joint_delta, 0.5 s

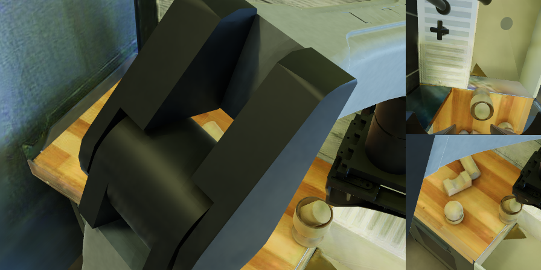R joints -16 116 94 -63 1 68, 383 -74 117, 7 -5 -100, -99 -11 -6, 48. Camera 16 -131 633, 51 34 -79, 56 -83 0

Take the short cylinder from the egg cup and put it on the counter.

R500517501467488514499
